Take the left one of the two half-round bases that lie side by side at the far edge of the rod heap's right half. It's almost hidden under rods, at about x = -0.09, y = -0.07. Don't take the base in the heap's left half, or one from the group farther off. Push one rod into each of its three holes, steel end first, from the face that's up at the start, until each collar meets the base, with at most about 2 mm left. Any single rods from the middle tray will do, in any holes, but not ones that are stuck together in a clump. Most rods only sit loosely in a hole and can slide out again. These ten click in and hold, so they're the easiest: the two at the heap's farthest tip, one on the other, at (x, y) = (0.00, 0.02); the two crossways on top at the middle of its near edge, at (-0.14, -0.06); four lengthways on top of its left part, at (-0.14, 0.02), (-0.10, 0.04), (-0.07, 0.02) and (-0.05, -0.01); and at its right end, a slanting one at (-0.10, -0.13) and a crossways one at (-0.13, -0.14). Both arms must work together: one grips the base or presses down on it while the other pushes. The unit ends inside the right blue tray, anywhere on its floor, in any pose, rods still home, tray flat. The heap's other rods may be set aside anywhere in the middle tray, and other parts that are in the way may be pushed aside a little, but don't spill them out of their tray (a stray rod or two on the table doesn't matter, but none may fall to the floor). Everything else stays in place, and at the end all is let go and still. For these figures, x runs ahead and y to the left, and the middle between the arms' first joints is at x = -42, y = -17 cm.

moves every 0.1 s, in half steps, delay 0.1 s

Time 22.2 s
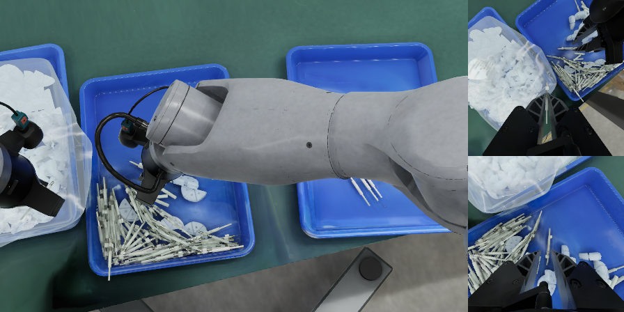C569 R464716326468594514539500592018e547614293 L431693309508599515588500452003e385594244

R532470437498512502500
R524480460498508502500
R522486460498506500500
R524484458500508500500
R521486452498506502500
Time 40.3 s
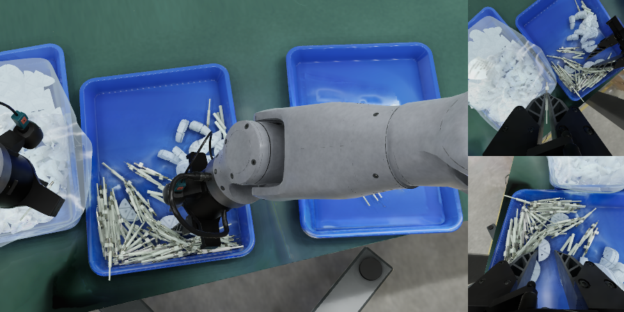C569 R472722308445583491483500599028e557613293 L431693309508599515588500452003e385594244

R497500494
R497500494
R497500494
R497500494
R496500496
R498500496
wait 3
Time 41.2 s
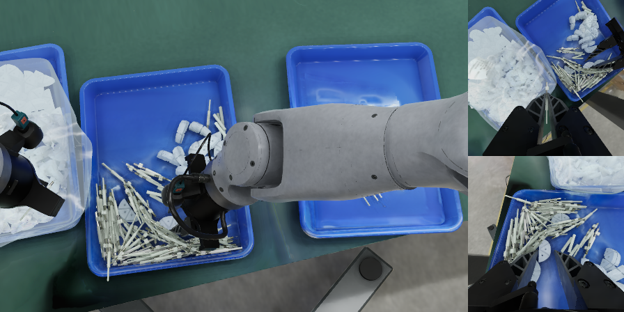C569 R471722307445583491483500599027e557613293 L431693309508599515588500452003e385594244

hold
R498498500
R496498500
R498498500500498500473
R498498502500498500473
R499500506502500500482
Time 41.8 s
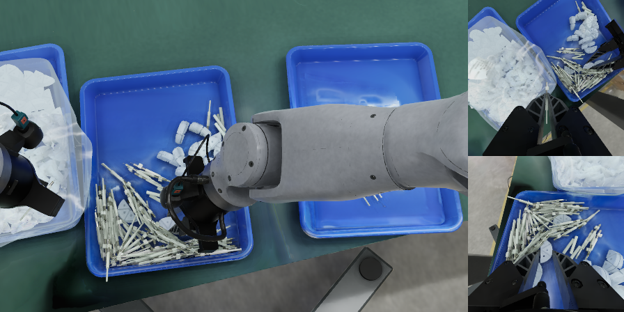C569 R471722306445582489482501598019e557613293 L431693309508599515588500452003e385594244

R501500506502502500482
R501500506502502500482
R501500506
R501500506
R501500506
hold
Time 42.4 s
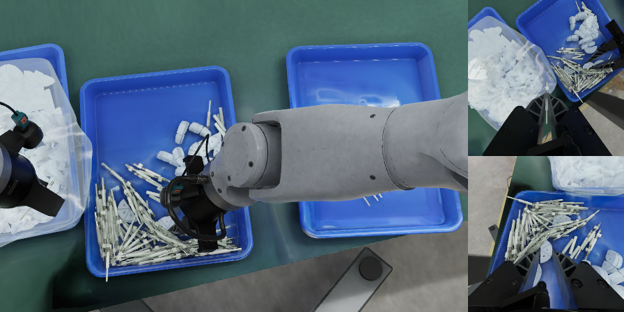C569 R470722306444582490483501598019e557613293 L431693309508599515588500452003e385594244

R501498510
R498496518
R500494522
R500490522
R506488523
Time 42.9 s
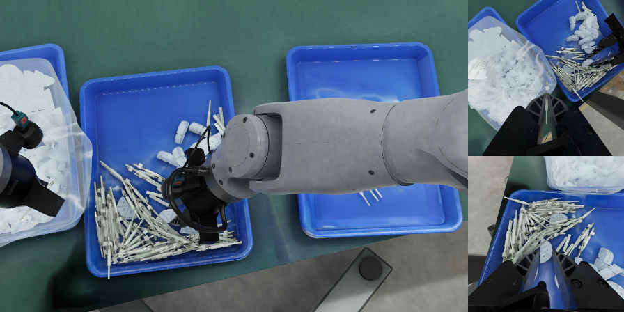C569 R471722310445583490483500599019e557613294 L431693309508599515588500452003e385594244

R508488523
R508492519
R510484519
R514474519
R511480515
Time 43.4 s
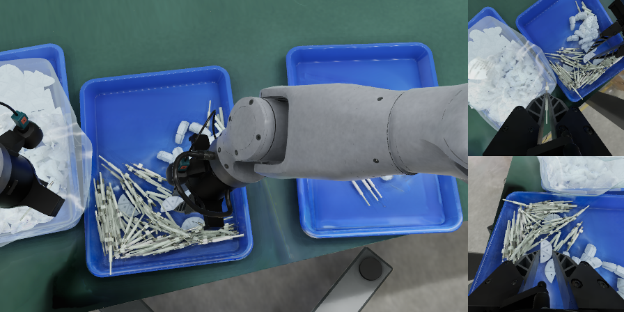C569 R473718314444582490483500598019e557611294 L431693309508599515588500452003e385594244

R505492507
hold
hold
hold
hold
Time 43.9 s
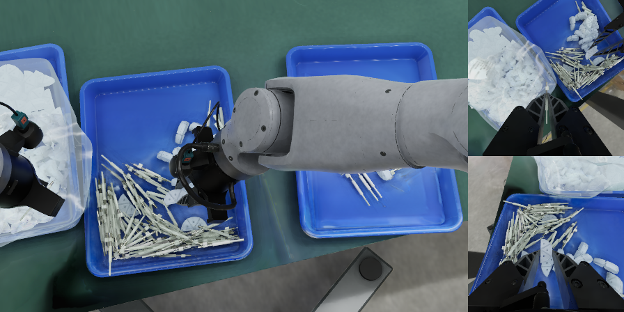C569 R474717316444582490483500599019e559609295 L431693309508599515588500452003e385594244

R505494511
R510490521
R523472534
R533456535504502500490
R533460533518512506490
R530474525527520509490
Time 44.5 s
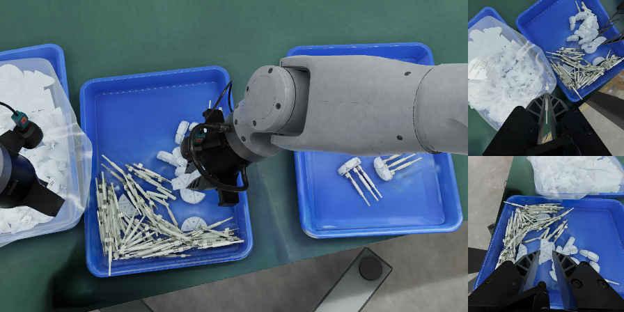C569 R478711322443582494485497599019e563605295 L431693309508599515588500452003e385593244

R535482511527520509490 L510498503e505486515
R537484514529520509490 L520496506498498498497e506484521
R533486511523518508490 L543488516499494494497
R528490505518514506490 L560484522497490490497
R523492506518514506490 L570482525497492488497
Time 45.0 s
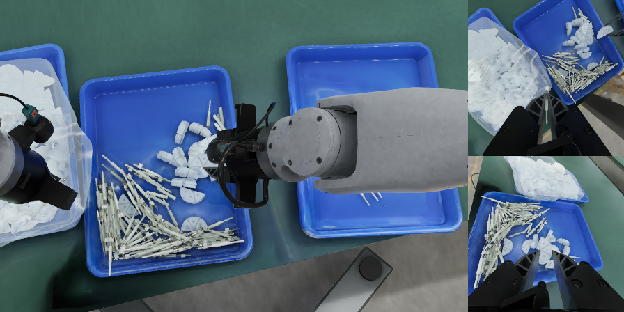C569 R485705327439575524503472596019e577602291 L437692310511598513590495456003e386592248

R516498502512508503490 L546490519499496494497
R516498502512508503490 L547490517499496494497
R517492508518512506490 L560488520497492490497
R522494504516514506490 L570484525497492490497
R516498500510508505490 L547490517499494494497e519488532
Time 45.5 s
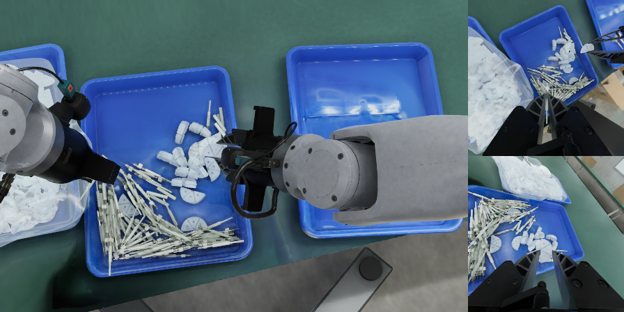C569 R490703330439567542515458589019e582603289 L452688315519597511592486463003e390592257

R514496501512508505490 L547488517499494492497e519488532
R520494506518512506490 L557486518497492490497
R522494504518512506490 L568484525497492490497
R514500499510508503490 L546488519499496494497
R514498501510510503490 L547490517499494494497
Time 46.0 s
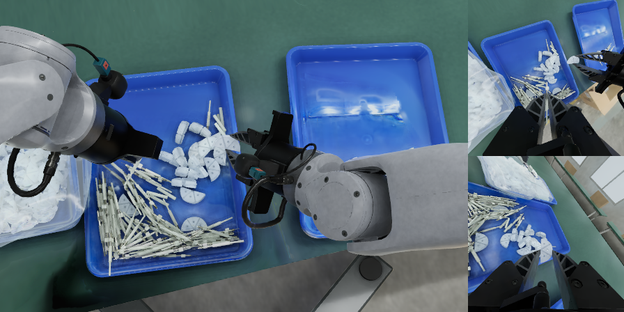C569 R494700332440557556525447581019e586606286 L466685320527596511593478470003e396591266

R518492506516512506490 L561488518497490490497
R520494506518512506490 L572484521497492490497
R514498501512508503490 L547490517497496494497
R514498501512508503490 L549490517499496492497
R518492506516512506490 L561486518497490490497
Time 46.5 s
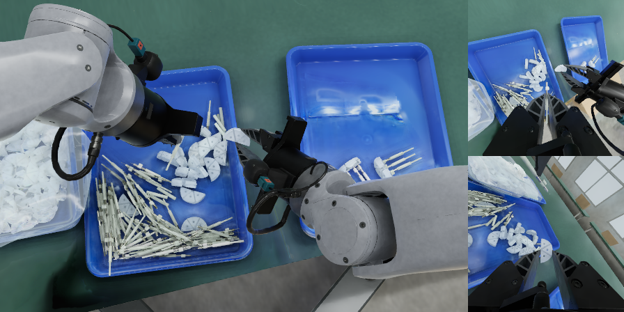C569 R498698334444547569535438570019e587610284 L479682324533594510593470477003e402591272

R520494506517514508490 L570484519495490489497
R514498503512508505490 L547490517499496494497e522516518
R514500501512508503490 L547490517499496492497e521520516
R517492508518512506490 L563488518495492489497
R516494506518512506490 L572484521495490487497
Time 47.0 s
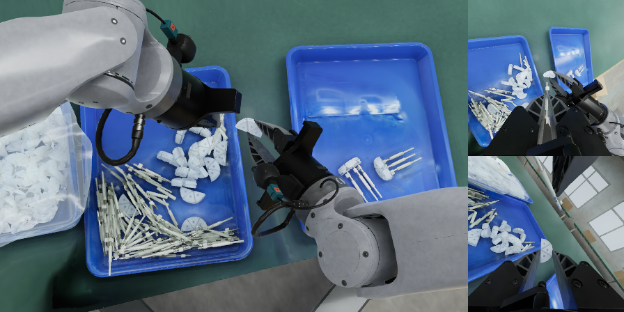C569 R503695337450533580545430556019e587615282 L493679328540591510591461485003e408594278

R508498503512508503490 L549490513499494492497
R514494505516512506490e495532485 L547502509499494494497
R521486510523516508490e492538483 L555510509497494492497
R518498504516512506490 L546510505497496494497e525528513
R510500501514510505490 L528520497e516528506
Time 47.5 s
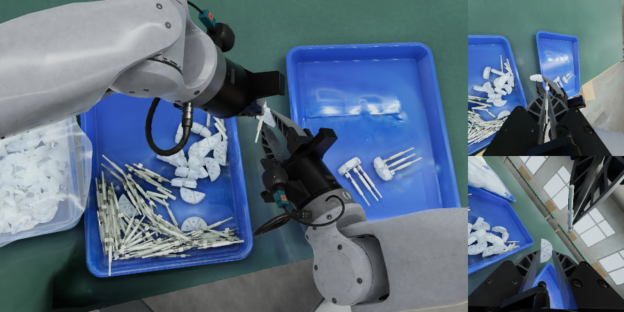C569 R508692339459517590554425538019e586622279 L507678332546588510589455492003e416597283

R512492505516510506490 L523528494
R510496503514508505490 L519528492
R508496505512508505490 L513524493
R504498500508504503490e502524480 L509518495
R504496500508504503490e504526476 L504510496
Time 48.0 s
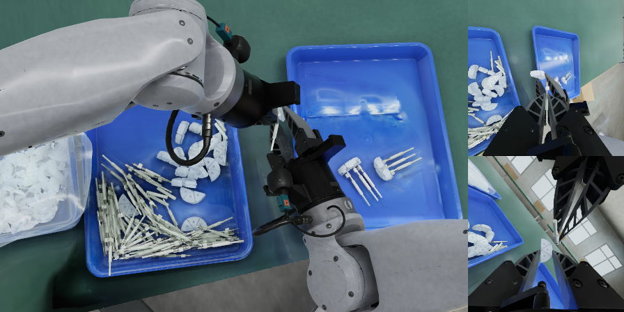C569 R511690341466503594560424524019e583627277 L512684331547588510588454493003e419602284

R516500504508510503490 L502504498
R512500503508508503490
R504498500508504503490
R506496503510504503490e498522480
R506496503508506503490e500526476
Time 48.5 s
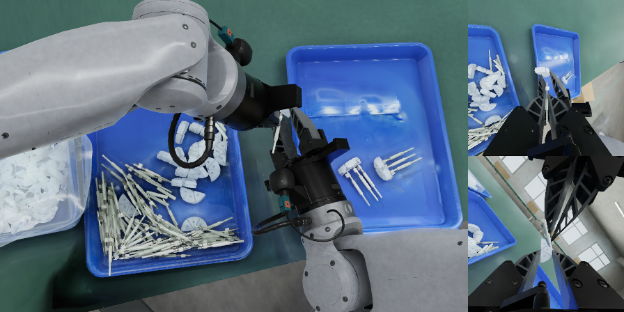C569 R513689342471495596563424515019e583632274 L512684330547588510588454493003e419602284

R512502501506508503490
R506502499
hold
R496500498
hold
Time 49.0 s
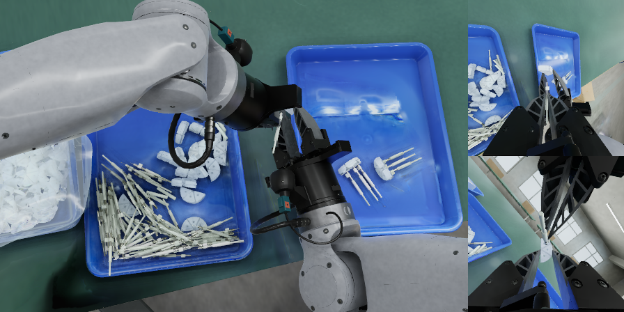C569 R515688343475491596564424510019e582635271 L512685330547588510588454493003e420602284

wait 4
L506508501
L510516501
L512518503
L511516507
L509510511
L505506513
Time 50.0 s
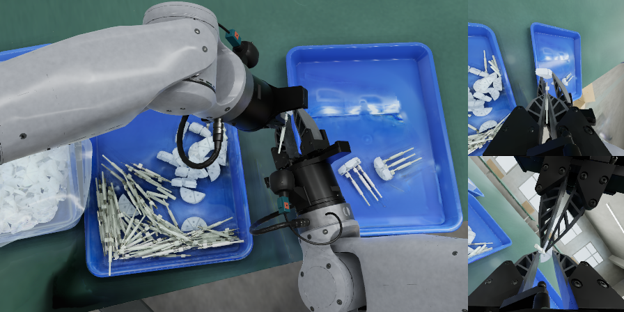C569 R515688343475491596564424510019e582635271 L514688332547588510588454493003e422604285

L501504510
L501502510
L499500510
L499498510
L499500512
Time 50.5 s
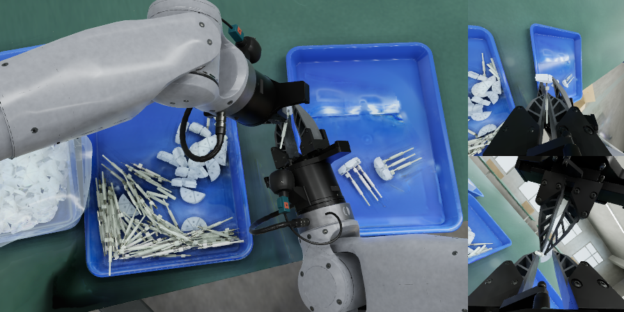C569 R515688343475491596564424510019e582635271 L515689334547588510588454493003e424605286

L499500514
L499500514
L497500510
L497498508
L497498508
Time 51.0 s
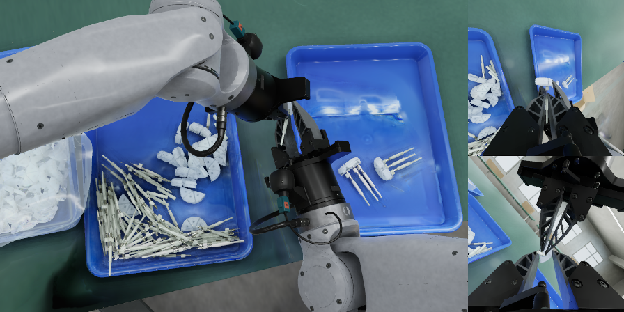C569 R515688343475491596564424510019e582635271 L515689335547588509588453493003e426605286

L497498508
L495498508
L495498506
L495498506
L495498506
L497500506
L497500506
L497498506
L497498506
L497500506
L497500506
L497498506
L496498504502500500514
L496500504502500500506
L498500502
hold
L501502494
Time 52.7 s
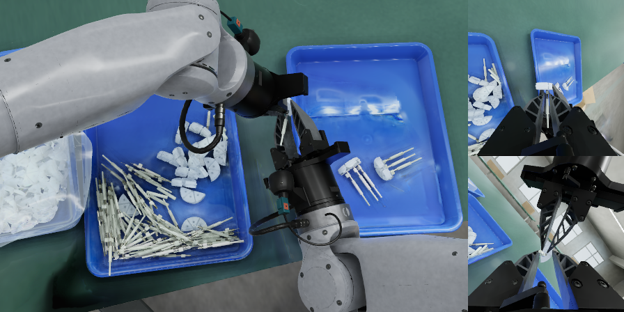C569 R514688342474491596564424510019e582635271 L515689337547588511588454492008e425605286

L501502494
L501502494
L501502494
L500502496
L500500496
hold
L489476507
L476452518
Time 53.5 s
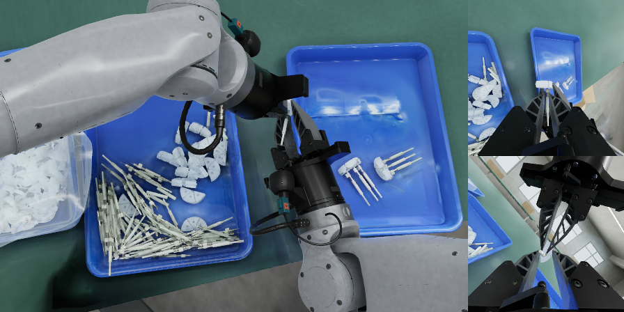C569 R515688342475491596564424510019e582635271 L514688336547588510588454492007e425604286

L461454508502496504500
L451468489503494508500
L447492469503496510500
L446508460501496510500e453504471
L446516455501496510500e455510469
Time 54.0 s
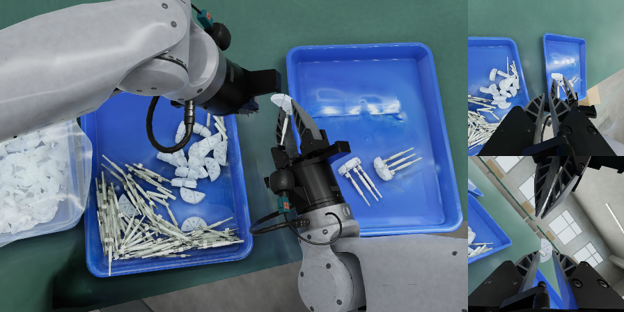C569 R515688343475491596564424510019e582635271 L502683333540591512592460495007e416599283

L467510467501496506500
L465510466501496508500
L456514459501496510500
L448516455501494512500
L463510468501496508500
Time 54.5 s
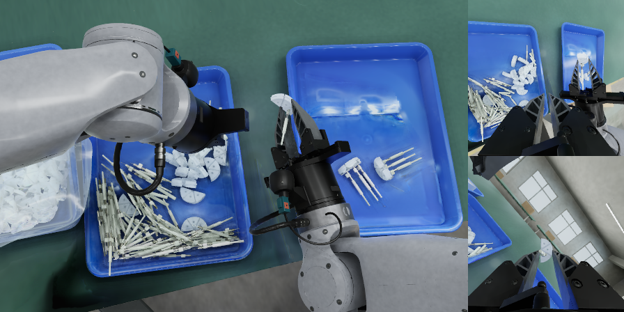C569 R515688343475491596564424510019e582635271 L490687323531594514595469498007e407600276

L463510466501498508500e472510473
L454514461501494510500e469512467
L452516453499494510500
L465512468501496506500
L463512466501496508500
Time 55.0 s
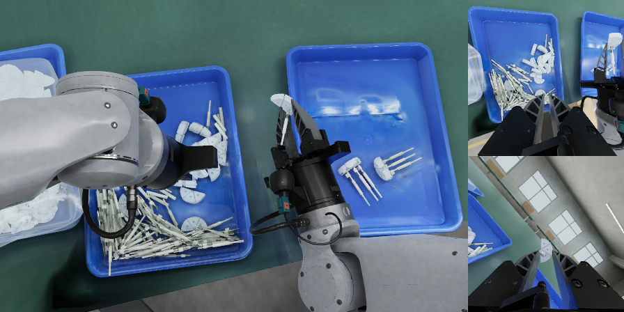C569 R515688343475491596564424510019e582635271 L479690313521596516598478502007e400601269

L454514459501496510500
L448518453501496510500
L461514466499496508500
L463512464499496508500
L454514461503494510500
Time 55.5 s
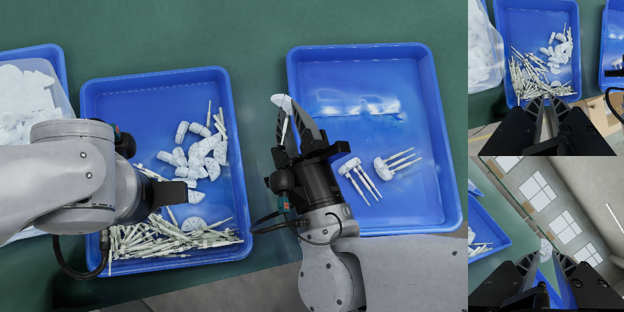C569 R515688343475491596564424510019e582635271 L468694304512598517599487505007e394601262

L447520451501494512500e476510455
L463514464499496508500e483512466
L469516469499496506500
L465518472501494508500
L463520468499494510500
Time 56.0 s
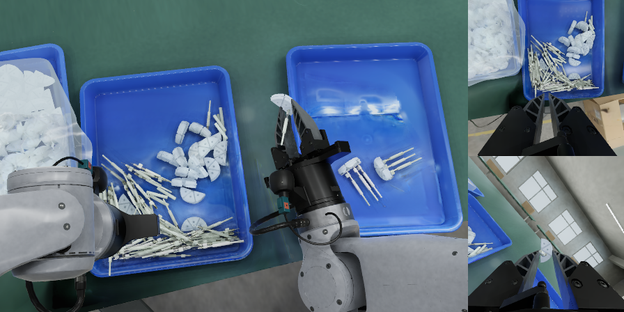C569 R515688343475491596564424510019e582635271 L456699295502598518599496509007e390602254

L472516475501498508500
L487520489
L496522498
L500520504
L500518504
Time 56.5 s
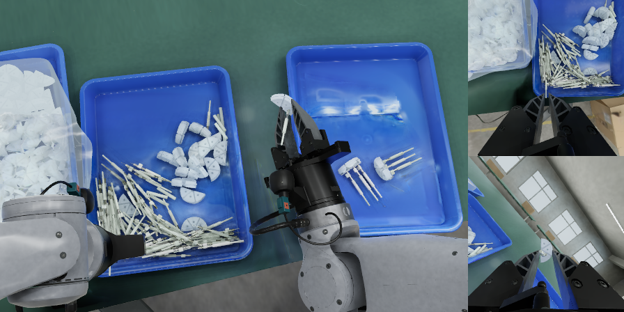C569 R515688343475491596564424510019e582635271 L451704291497598518599501511007e389603252

L500514502
L502512502
L502510504
L502512504
L502512504
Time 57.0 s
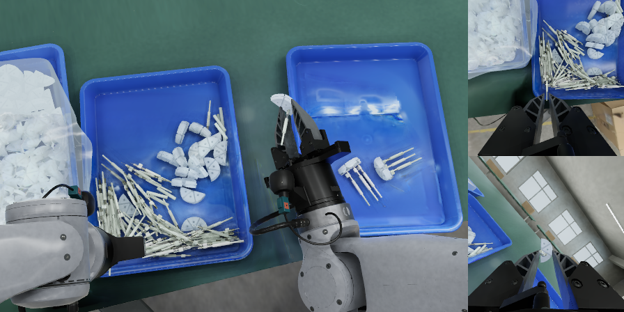C569 R515688343475491596564424510019e582635271 L451707291497598518599501511007e390604252

L504506502
L504502502
L504500504e499506494
L502500504
L502498504
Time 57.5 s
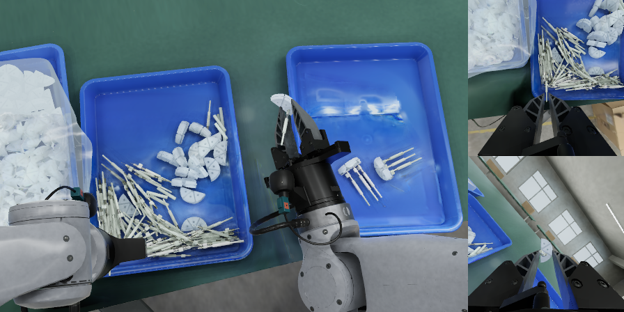C569 R515688343475491596564424510019e582635271 L451709291498598518599501511007e390605252

L500498504
hold
hold
hold
L501514506
L501526508
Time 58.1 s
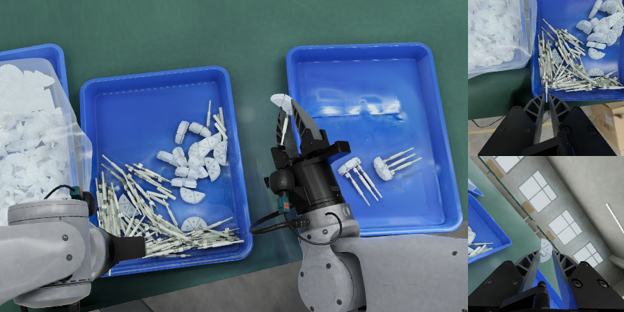C569 R515688343475491596564424510019e582635271 L451709292498598519599500511007e390606252

L501528508
L500524504
L500514500
L500512498
L502514500
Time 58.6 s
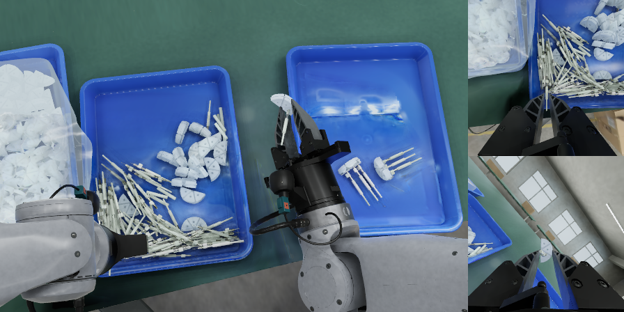C569 R515688343475491596564424510019e582635271 L451714293498598519599500511007e392608254

L500516500
L502514500
L500512500
L502512500
L500510500
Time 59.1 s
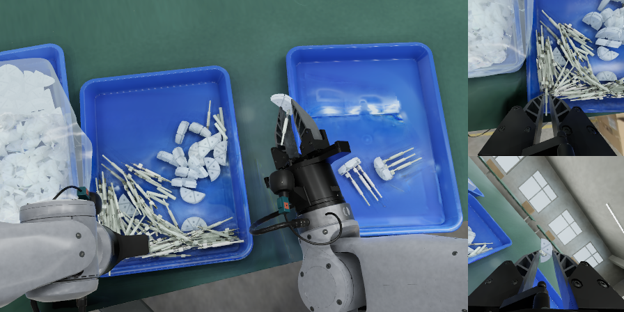C569 R515688343475491596564424510019e582635271 L451717294498598519599500511007e392609255

L502506498
hold
hold
hold
L500502498500500500493
L500502500500500498493
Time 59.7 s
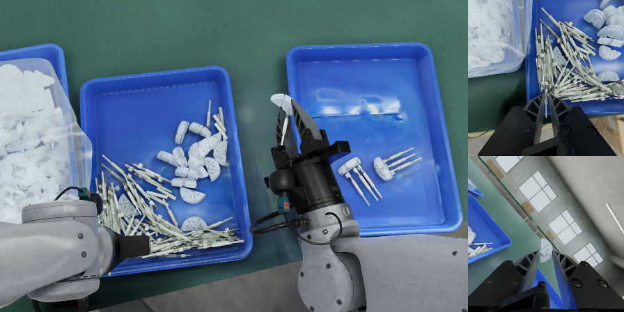C569 R515688343475491596564424510019e582635271 L451718294498598519599500511005e393610255

hold
hold
hold
hold
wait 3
L501490494
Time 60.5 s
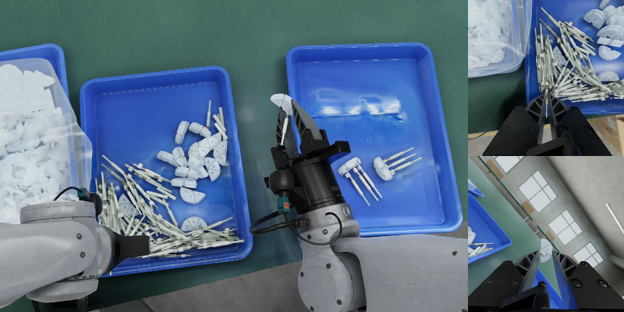C569 R515688343475491596564424510019e582635271 L451718294498598519599500511003e393609255

L501480490
L501468494
L500460500
L501472506
L501486506
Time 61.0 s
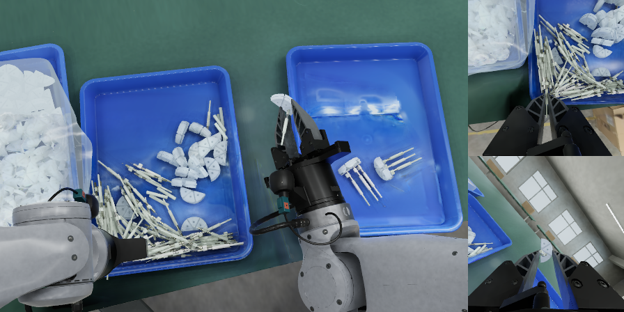C569 R515688343475491596564424510019e582635271 L451712292498598518599500511003e391607253

L500494504
L500496504
L500496504
L500496504
L500498504
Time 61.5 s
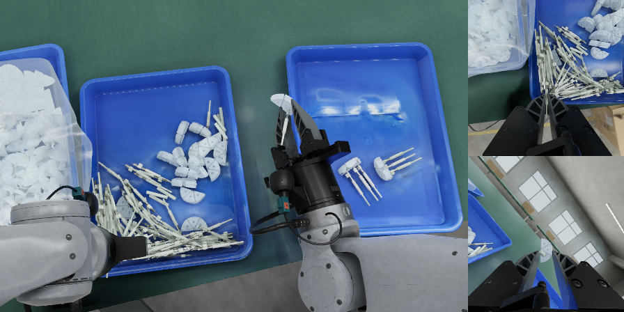C569 R515688343475491596564424510019e582635271 L451711292499598519599499511003e391607253

hold
hold
hold
hold
hold
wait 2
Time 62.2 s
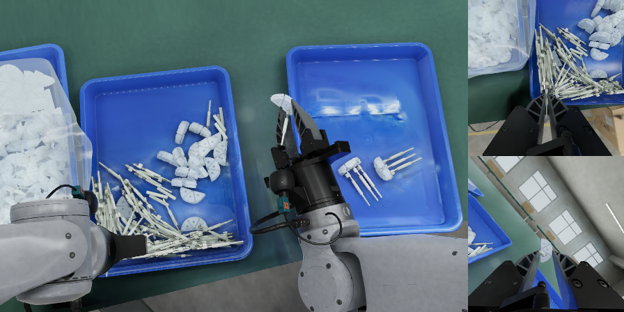C569 R515688343475491596564424510019e582635271 L451711292498598519599499511003e391607253

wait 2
L523486514498502496497
L545472529499504490497
L558462542503504486497
L540476526501502490497
L540476526501504490497
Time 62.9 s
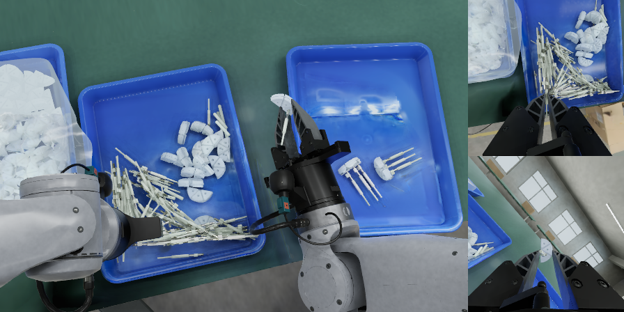C569 R515688343475491596564424510019e582635271 L458706298504598518599494510003e392606256

L549472531501506488497
L561464538501506486497
L540476524501504490497
L542476526501504490497e509510509
L549472529499504488497e515514514
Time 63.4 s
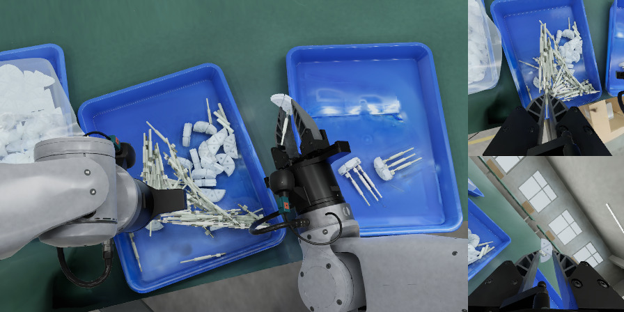C569 R515688343475491596564424510019e582635271 L468700305513597518599485506003e395606261

L563466534502506484497
L542478520501504490497
L540476522499504490497
L552472527499504488497
L561464536501506486497
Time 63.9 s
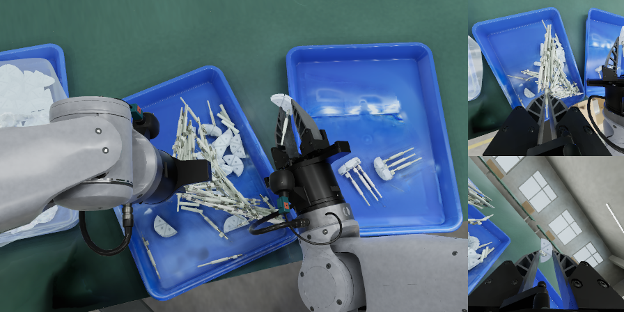C569 R515688343475491596564424510019e582635271 L479693313523596518597476504003e399607265

L544476518499506490497
L538476526501504490497
L547472531501504488497
L557464536501504486497e526512521
L536478524501502492497e517514512
